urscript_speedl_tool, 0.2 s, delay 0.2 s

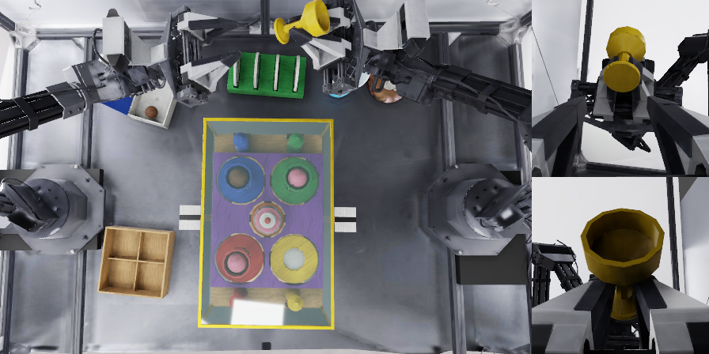R 42 499 259, -82 -58 0, -1 3 100, 10. L -55 529 255, 89 -42 14, 10 -10 -99, 43. Camera 865, -1 100 9, 100 1 0

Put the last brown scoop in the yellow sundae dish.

speedl(in_tool([0.000, 0.000, -0.003, 0.00, 0.00, 0.00]), a=5) # right
rq_move(255) # right
speedl(in_tool([-0.151, -0.089, -0.155, 1.02, -1.20, -0.25]), a=5) # left
rq_move(83) # left
